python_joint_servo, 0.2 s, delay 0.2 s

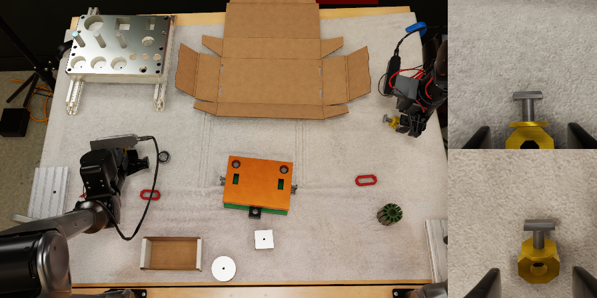R joints -7 114 -83 63 -5 -78, 402 -323 37, 1 9 -100, 95 -31 -1, 46. L joints 8 93 -18 -32 1 1, 349 330 19, 78 9 -62, 11 -99 -1, 47. Camera 11 33 853, 37 6 -93, 0 -100 -7
right.servo_j([-0.114, 1.997, -1.446, 1.091, -0.086, -1.366])
right.gripper.move(0.046)
left.servo_j([0.145, 1.628, -0.310, -0.556, 0.015, 0.012])
left.gripper.move(0.047)

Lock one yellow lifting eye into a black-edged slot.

right.servo_j([-0.114, 1.988, -1.457, 1.104, -0.086, -1.368])
left.servo_j([0.149, 1.628, -0.310, -0.554, 0.024, 0.009])
left.gripper.move(0.007)
